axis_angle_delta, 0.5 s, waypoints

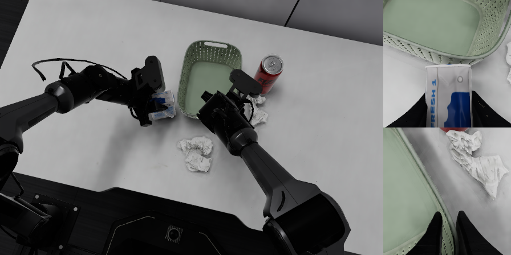R 376 -67 81, 36 -16 -92, -41 -91 0, 9. L 350 115 90, 26 -53 -81, -89 -46 1, 31. Camera 109 -31 847, 25 7 -97, 26 -96 0

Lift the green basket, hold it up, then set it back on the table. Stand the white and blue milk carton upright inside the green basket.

right position: 3.0 -1.9 8.1; rotation: 0.05 0.00 1.00 19.8; gripper: 0.0
left position: -0.3 0.3 7.0; rotation: -0.71 -0.51 -0.49 0.5; gripper: 0.0
